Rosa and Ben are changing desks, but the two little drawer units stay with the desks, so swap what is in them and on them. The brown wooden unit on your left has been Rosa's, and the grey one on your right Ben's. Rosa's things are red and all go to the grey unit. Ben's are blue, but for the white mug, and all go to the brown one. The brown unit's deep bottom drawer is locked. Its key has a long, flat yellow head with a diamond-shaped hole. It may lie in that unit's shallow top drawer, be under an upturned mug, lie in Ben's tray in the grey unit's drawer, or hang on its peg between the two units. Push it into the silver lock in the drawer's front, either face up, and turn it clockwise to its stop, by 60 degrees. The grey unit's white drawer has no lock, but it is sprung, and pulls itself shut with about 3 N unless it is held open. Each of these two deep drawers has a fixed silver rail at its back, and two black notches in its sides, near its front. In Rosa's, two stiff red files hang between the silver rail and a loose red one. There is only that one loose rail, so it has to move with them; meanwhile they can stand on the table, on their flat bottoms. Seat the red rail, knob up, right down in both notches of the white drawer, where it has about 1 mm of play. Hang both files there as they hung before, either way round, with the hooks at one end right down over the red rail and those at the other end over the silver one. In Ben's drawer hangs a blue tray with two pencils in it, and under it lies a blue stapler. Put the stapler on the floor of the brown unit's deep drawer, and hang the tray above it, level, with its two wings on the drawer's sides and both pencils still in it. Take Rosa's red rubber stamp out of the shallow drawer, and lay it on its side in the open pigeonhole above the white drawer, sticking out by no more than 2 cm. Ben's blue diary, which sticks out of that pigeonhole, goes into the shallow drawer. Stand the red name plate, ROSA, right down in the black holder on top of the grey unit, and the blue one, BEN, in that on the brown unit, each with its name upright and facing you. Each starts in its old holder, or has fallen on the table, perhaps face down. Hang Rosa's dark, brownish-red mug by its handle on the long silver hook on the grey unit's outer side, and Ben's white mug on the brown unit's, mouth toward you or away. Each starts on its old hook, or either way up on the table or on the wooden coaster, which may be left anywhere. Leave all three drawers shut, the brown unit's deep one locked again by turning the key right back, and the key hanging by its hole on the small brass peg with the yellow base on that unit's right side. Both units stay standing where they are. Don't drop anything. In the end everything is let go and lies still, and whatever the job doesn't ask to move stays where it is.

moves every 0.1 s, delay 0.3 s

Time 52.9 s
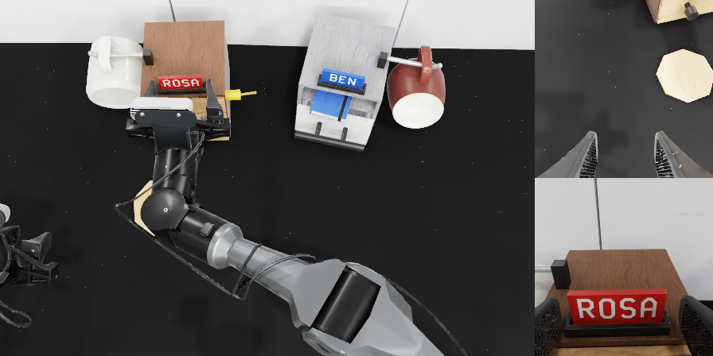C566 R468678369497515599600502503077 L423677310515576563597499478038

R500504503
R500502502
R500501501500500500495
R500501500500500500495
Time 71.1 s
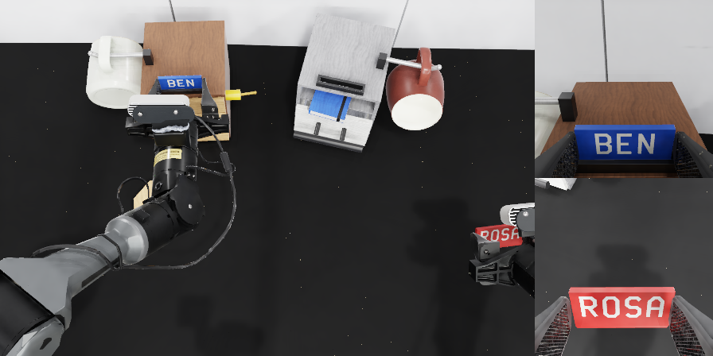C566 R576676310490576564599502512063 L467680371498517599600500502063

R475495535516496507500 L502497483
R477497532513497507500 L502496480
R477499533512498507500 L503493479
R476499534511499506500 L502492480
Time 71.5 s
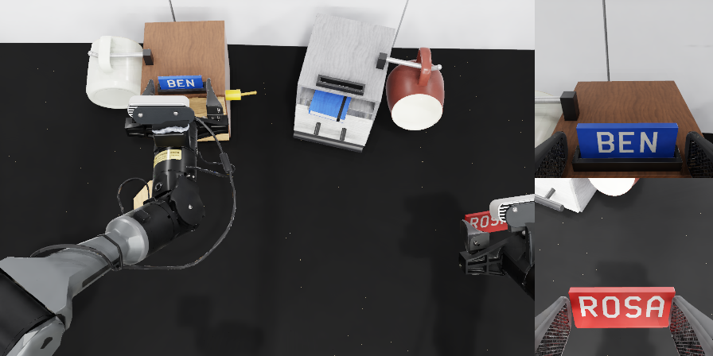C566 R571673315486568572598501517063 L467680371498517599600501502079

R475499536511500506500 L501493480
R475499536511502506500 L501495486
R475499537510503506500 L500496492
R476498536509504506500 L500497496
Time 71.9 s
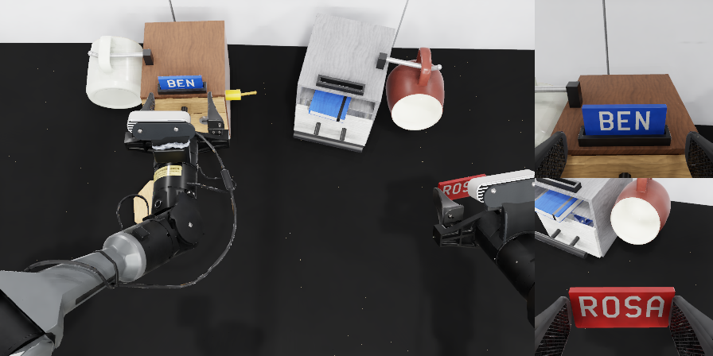C566 R563671326479555581597505522063 L468679364498517599600501502080

R476498537509506504500 L500497497
R477494537510507502500 L500496498
R485495527507507500500 L501496498
R488497526506509499500 L501497498
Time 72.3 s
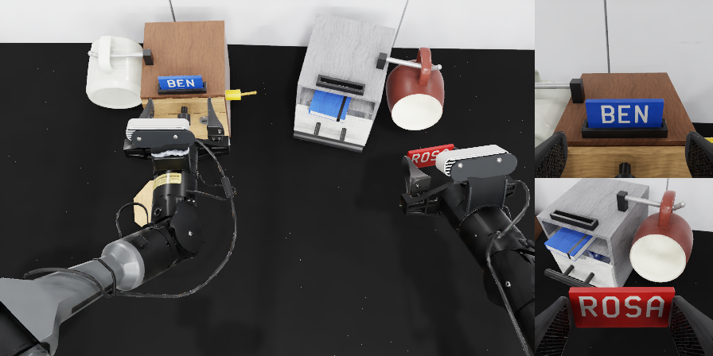C566 R553671337477546586597509521063 L468679362498517599600501502080

R485500529506510499500 L501499499
R479500535508512499500
R478500535509513499500
R479502536509515499500
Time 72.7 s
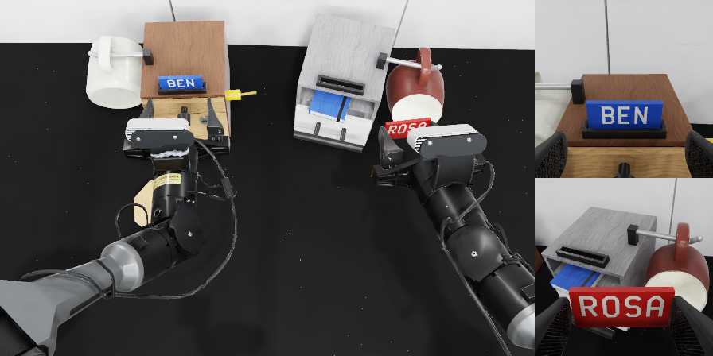C566 R547669345481538591598510517063 L468678362498517599600500502080

R480504535509516499500
R483505530507514499500
R486507525506514499500
R489509520505513498500
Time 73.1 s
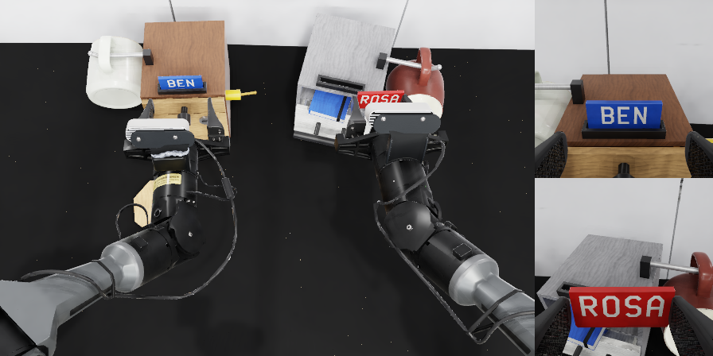C566 R538669358494527596600506504063 L468678362498517599600500502080

R491510517504512498500
R494510513503510498500
R496508510502508498500
R497508508501506497500
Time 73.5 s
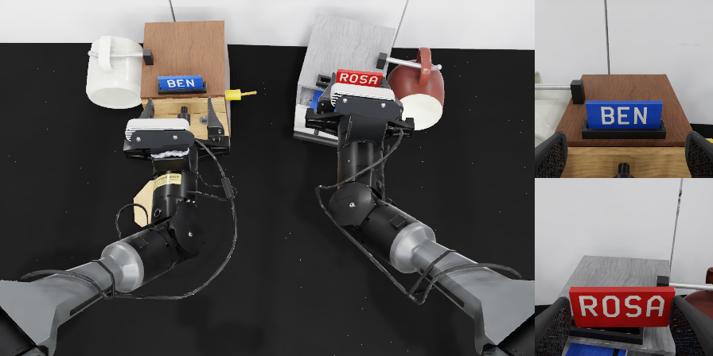C566 R532670367508520598599505491063 L468678362498517599600500502080

R497509507500505497500
R497510506500505497500
R497510505500505497500
R498510505500506497500
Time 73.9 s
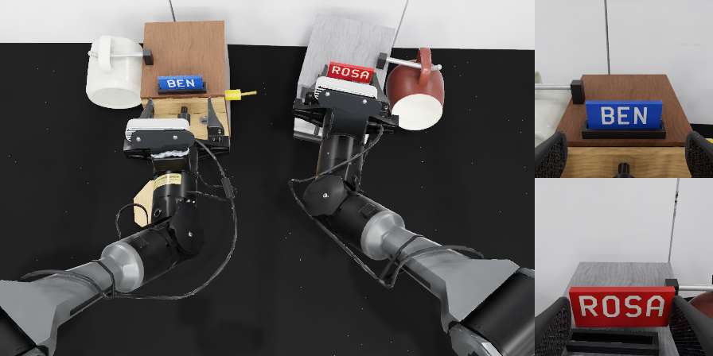C566 R530672370515517597598505484063 L468678362498517599600500502080

R499508503500504497500
R500506502500503498500
R501505500
R501504500
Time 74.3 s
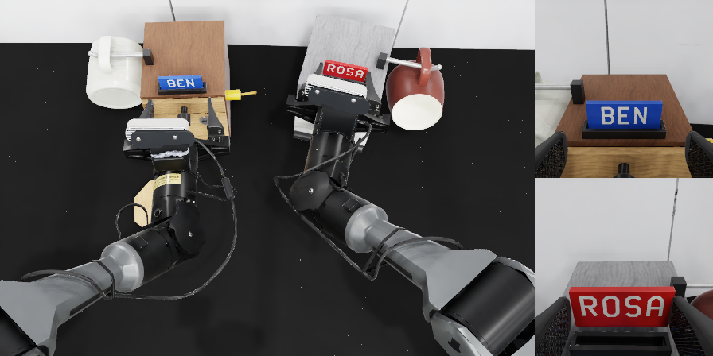C566 R529674372520516597598504479063 L468678362498517599600500502080

R501504500
R501505500
R501504500
R500502500
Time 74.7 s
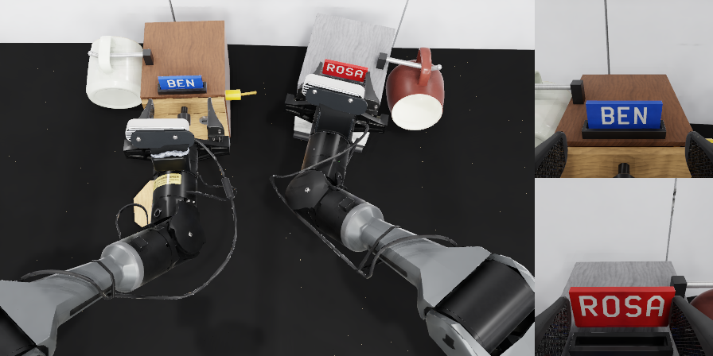C566 R529674372521515596597504478063 L468678362498517599600500502080

hold
hold
hold
hold
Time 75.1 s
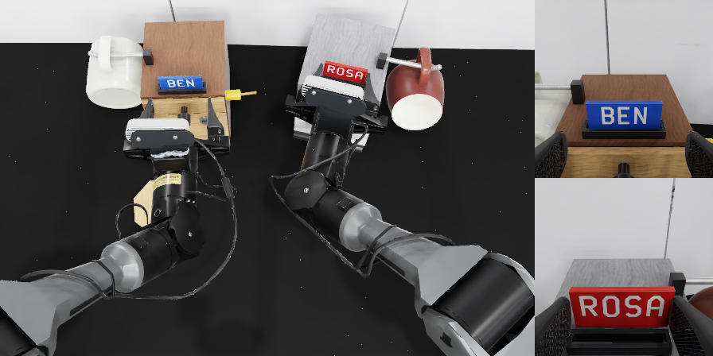C566 R529675372522516596597503477063 L468678362498517599600500502080

R499503499
R498505499
R498506499499501500500
R498506499
R499504499
hold
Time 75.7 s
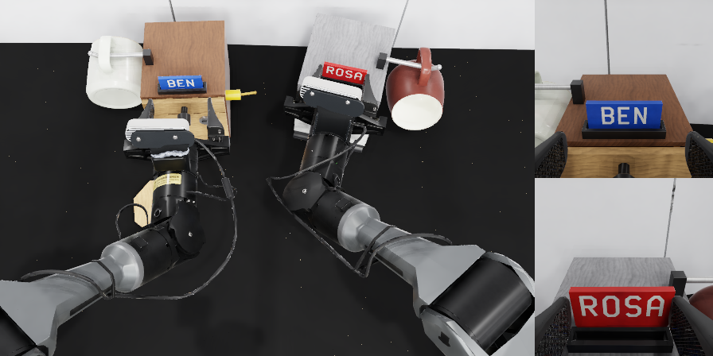C566 R529675372523515596597502477063 L468678362498517599600500502080

R500501500
R500502500
R500503500
R500504500
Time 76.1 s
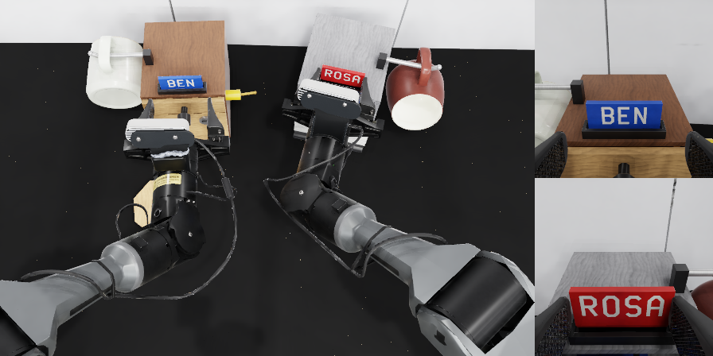C566 R528677372523516596597501476063 L468678362498517599600500502080

R500504500
R500505500
R500506500
R500506500
R500505500
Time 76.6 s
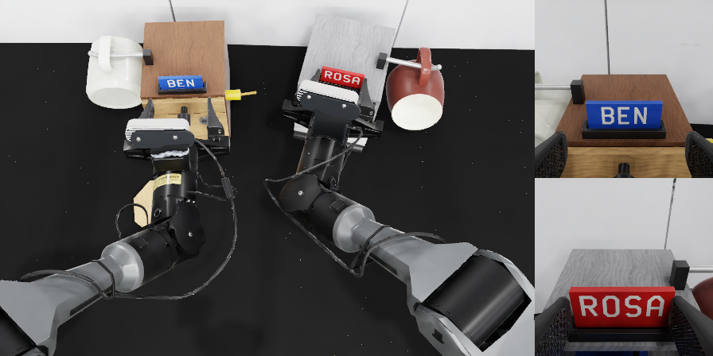C566 R528678372524517596597501476063 L468678362498517599600500502080

R500503500
R501502499
R501503500
R501503500
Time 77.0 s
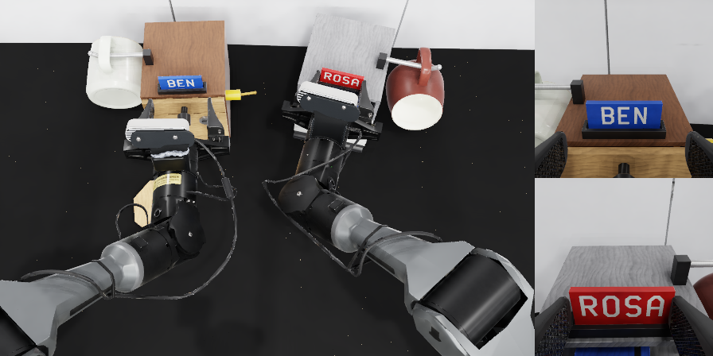C566 R528679372524517596597502475063 L468678362498517599600500502080

R501502500
hold
hold
hold
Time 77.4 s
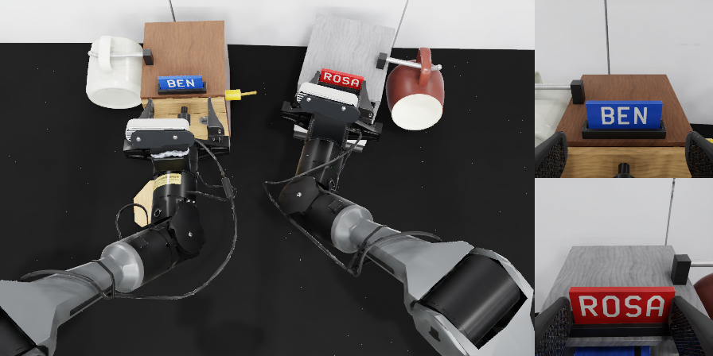C566 R528679372524516596597502476063 L468678362498517599600500502080

hold
R499501500500500500518 L500506494494500501495
R499501500500500500518 L500512488489500501495
R498500492500500500510 L501517483485500500492
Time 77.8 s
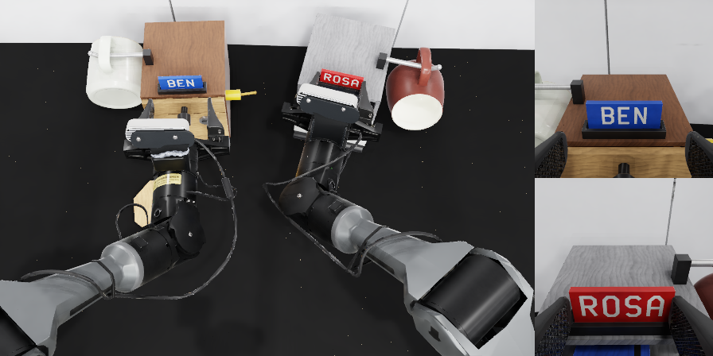C566 R528679372523516596597502476063 L468678362498517599600500502080

R496498486 L502520482484501500492
R496496483 L503519484486502500492
R497492485 L503516487489502500492
R500490487501502502500 L503512490492501500492
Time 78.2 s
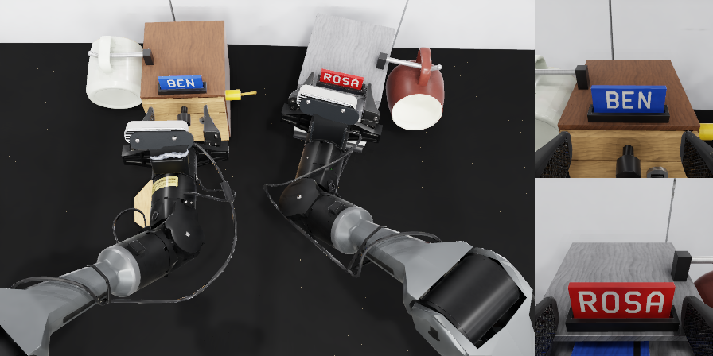C566 R528681371523517596597501476080 L467680359496526596600501504071

R501491488501502503500 L503510492493501500492
R501492489501502502500 L503508493494502500492
R501492489 L504507493495502499492
R501493489 L504507494495502499492
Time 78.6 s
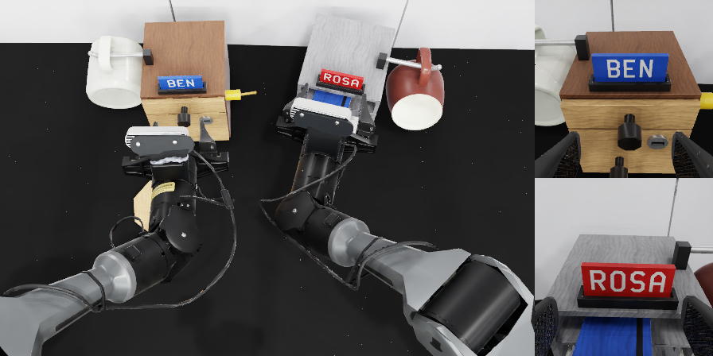C566 R526681367522517596597500478080 L467684355496536593600501504060

R501493489 L504507494495502499492
R502493492 L503506495496502500495
R502493495501502502500 L504504496497502500500
R503493497501502502500 L504503497
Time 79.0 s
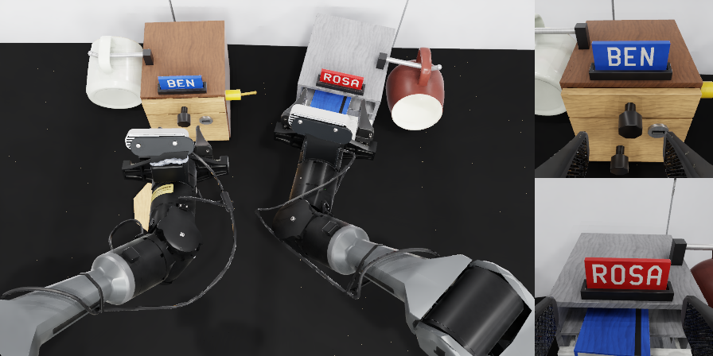C566 R525680364522516596597500478080 L467686354496540592600501504048

R503494497 L504503497
R503494497 L504502498
R503494497 L504502498
R502495498 L503502498
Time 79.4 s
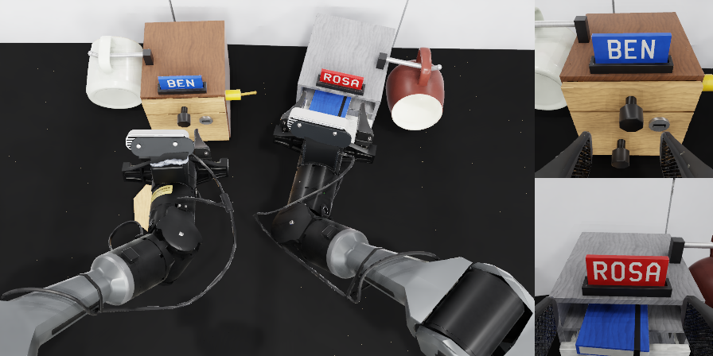C566 R525680363522516596597500477080 L467687353495542591600502504045

R502497499 L502502499
hold
hold
hold
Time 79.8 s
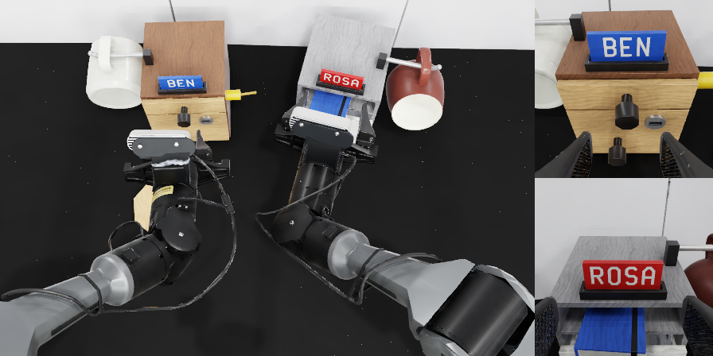C566 R526678362523516596597501476080 L468687353497542590600501503045

hold
L499504509501499499500
L498509517
L498511523
L498509525
L500505523
L501504520
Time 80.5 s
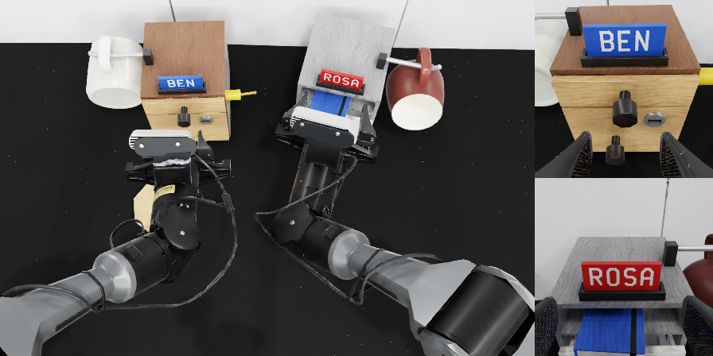C566 R526678362524516596597502476080 L468689354497543590600501503045

L501502516
L500501513
L500499509
L500499507
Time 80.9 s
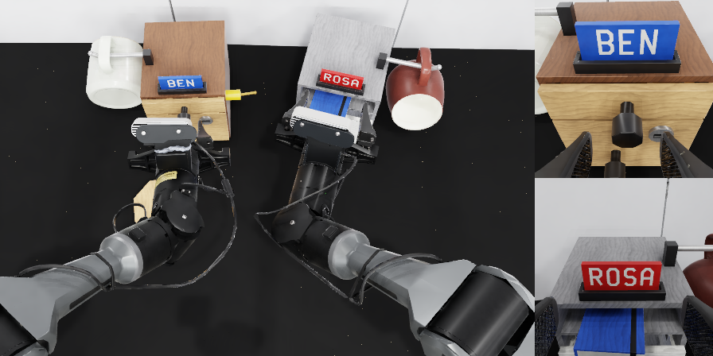C566 R526678362524516596597502476080 L467692360497543590600501503045

L500498505
L500498505
L500498505
L500498505
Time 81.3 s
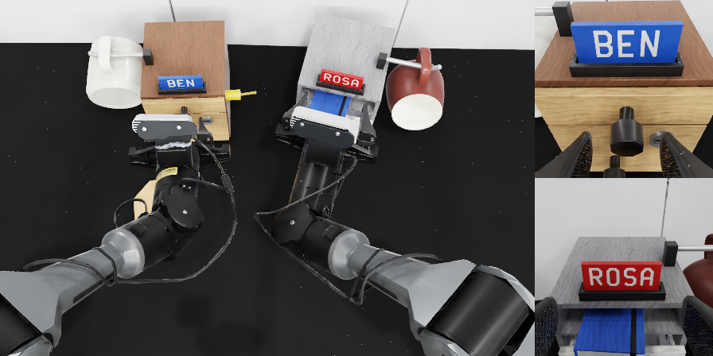C566 R526678362524516596597502476080 L467693361497543590600501503045

L500499504502500500460
L500499503501500500460
L500499501501500500470
L499499501500500500481
L499500501500500500481
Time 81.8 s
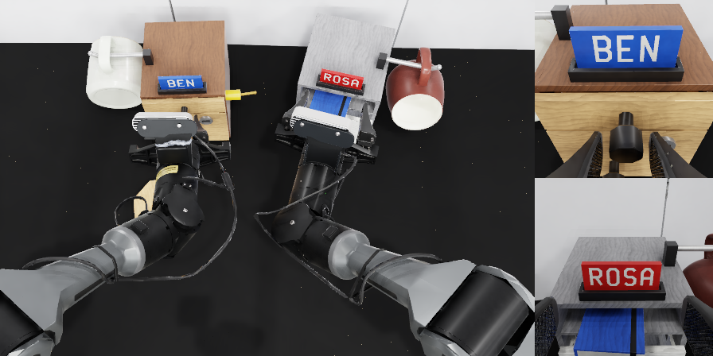C566 R526678362524516596597502476080 L467693362498542591600500503025

L499500501500500500481
L500500491
L502500482
L501501468
L500501457
L500501466
L500501464
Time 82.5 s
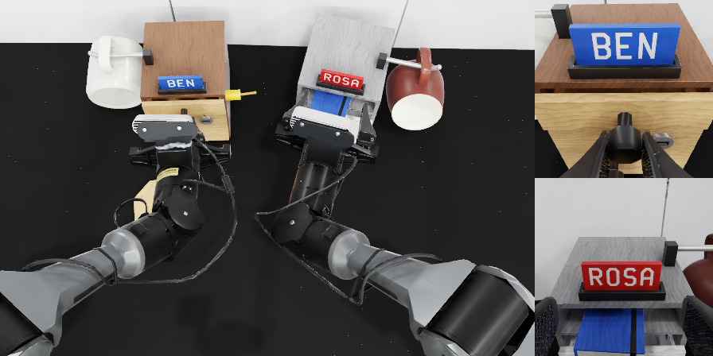C566 R526678362524516596597502476080 L468693360498542591600500502020

L500501463
L500501467
L500501470
L500500473
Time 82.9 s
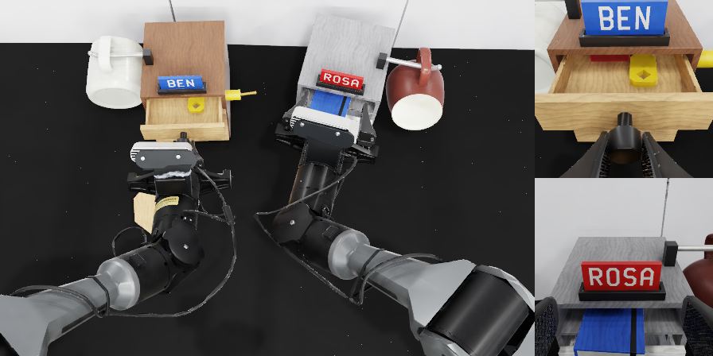C566 R526678362524516596597502476080 L468692350498542591600500502020

L500500474
L500500480
L499501482
L499500484
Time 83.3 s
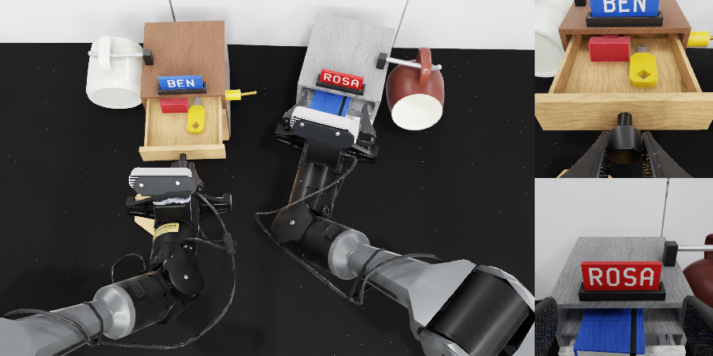C566 R526678362524516596597502476080 L468692341498542591600500502020

L499500484
L499500485
L499500487
L499500488
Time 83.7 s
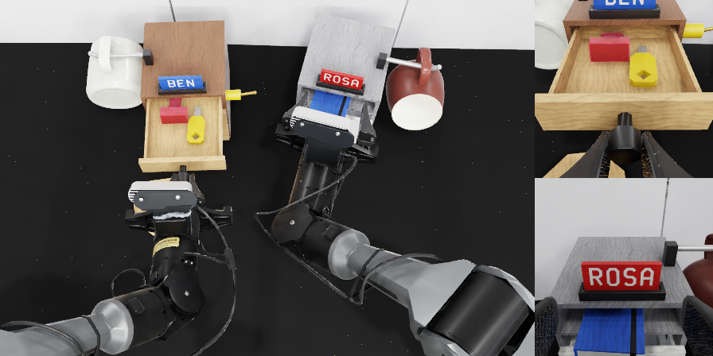C566 R526678362524516596597502476080 L469692337498542591600500502020

L499500487
L499500489
L499500492
L499500494
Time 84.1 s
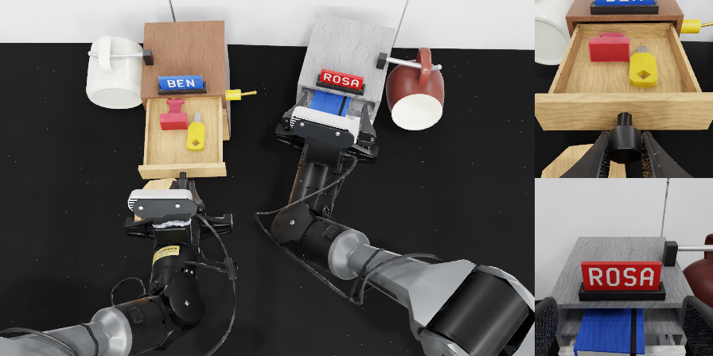C566 R526678362524516596597502476080 L469692334498542591600500503020

L499500495
L498500495
L498500495
L499500496500500500525
L499500497500500500525
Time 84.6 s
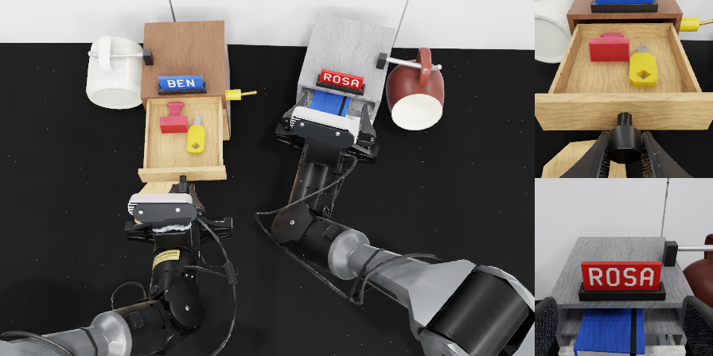C566 R526678362524516596597502476080 L469692333498542591600500503020

L498500499500500500520
L498501500
L498501500
hold
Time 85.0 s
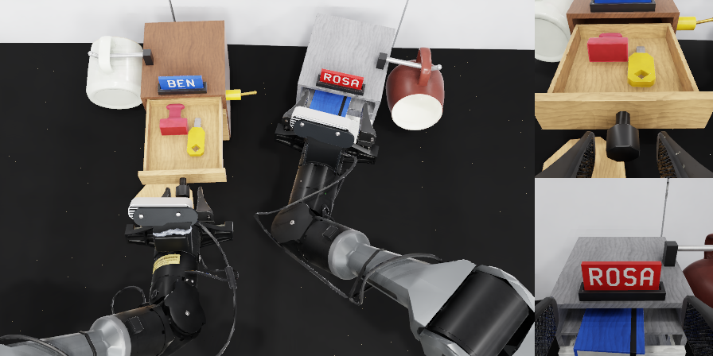C566 R526678362524516596597502476080 L469692332498542591600500502042

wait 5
L500495488
L501489476
L501482471501504495500
L501477472502507491500
L501476480503510486500
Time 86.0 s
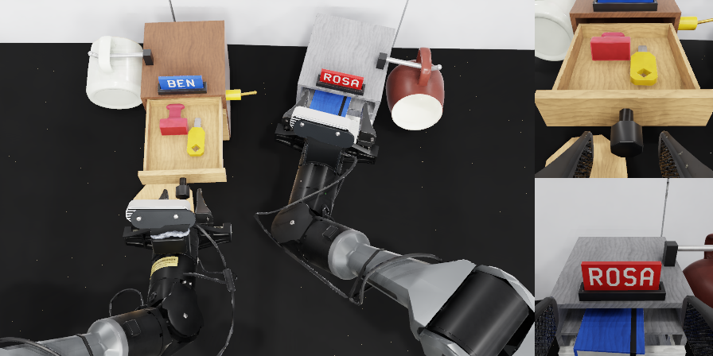C566 R526678362524516596597502476080 L469691330498541591600499502043

L502477486504512483500
L506477489504515481500
L508475489504516481500
L507472489504516481500
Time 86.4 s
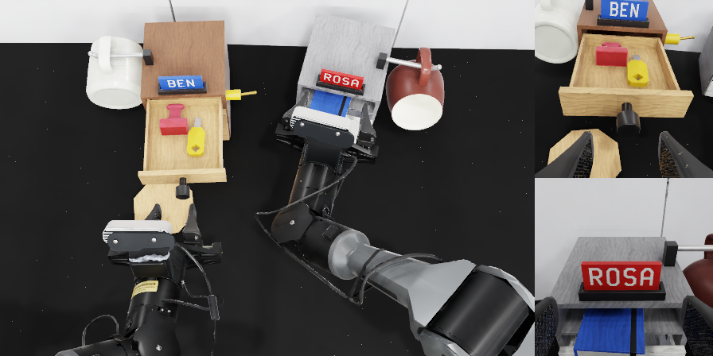C566 R526678362524516596597502476080 L468683322508538592599488497043

L507471488504516482500
L507466488504516482500
L508461488504517483500
L510457500500517487500
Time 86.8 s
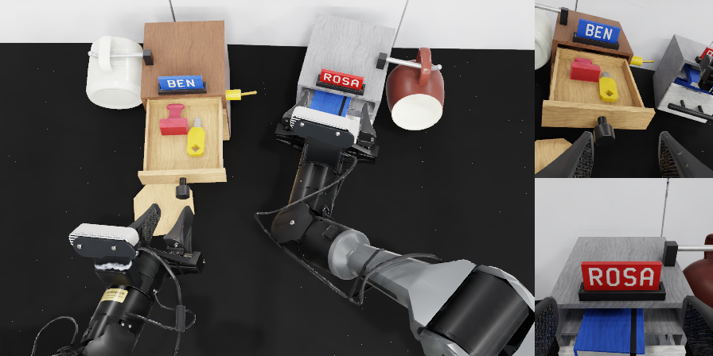C566 R526678362524516596597502476080 L468674319529529591592467481043

L511455512496517491500
L513470526491513500500
L512488534487508508500
L509502527489504511500
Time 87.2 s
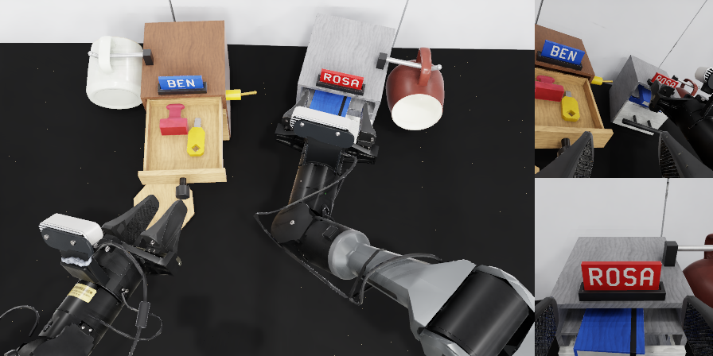C566 R526678362524516596597502476080 L469662318547519586580450467043

L509512521489504510500
L505513514491499510500
L504516519489497513500
L503521523487495517500
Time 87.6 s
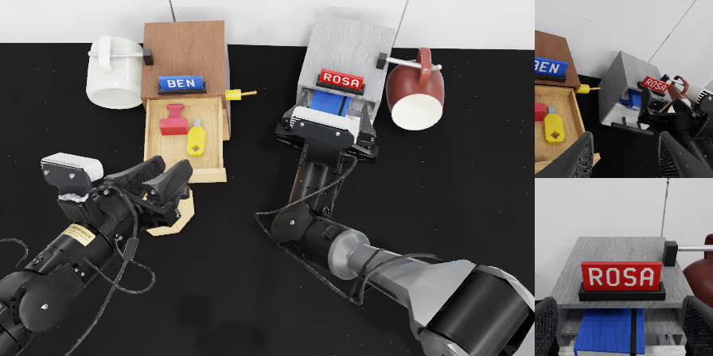C566 R526678362524516596597502476080 L472657327554530579579449466043

L502526527486493520500
L501530525486493521500
L501531522486493520500
L500532520488493521500
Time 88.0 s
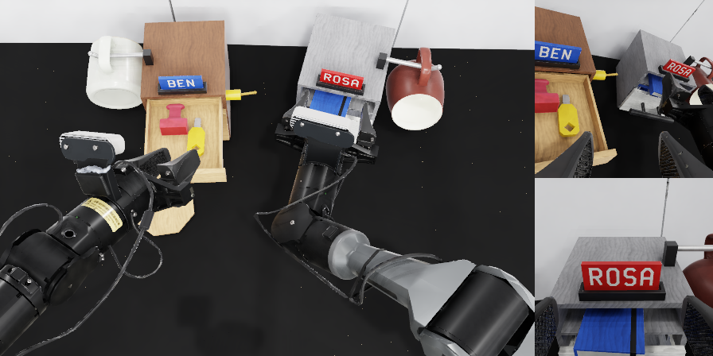C566 R526678362524516596597502476080 L473662333547546575586456474043

L500529517490493520500
L500521513493495515500
L499517511495495512500
L500514509496496511500
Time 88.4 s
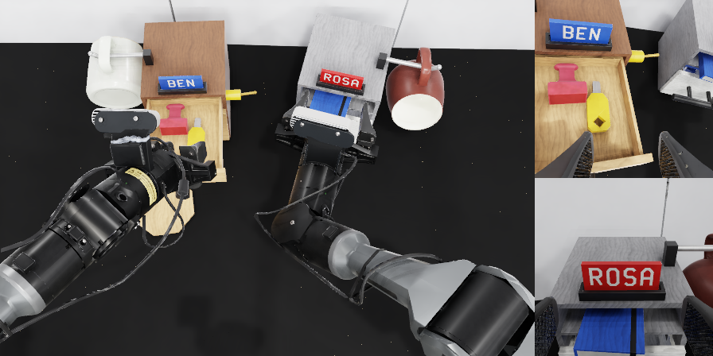C566 R526678362524516596597502476080 L473673340529566569595473486043

L500513508496496510500
L500511507497497509500
L500509506498497508500
L501508506499497508500
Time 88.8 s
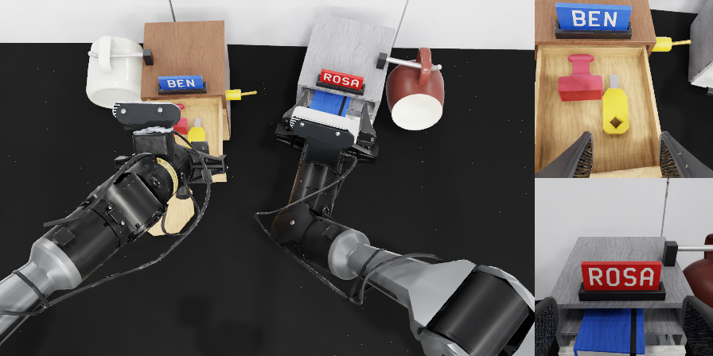C566 R526678362524516596597502476080 L472679343516573566599485493043

L501507506499497508500
L500507506499497508500
L500506505500497507500
L500504504500498505500
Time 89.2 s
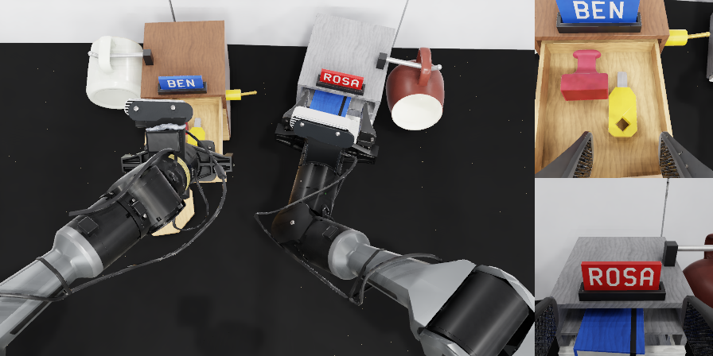C566 R526678362524516596597502476080 L472683345508576564600492497043

L500501502500499503500
hold
hold
hold
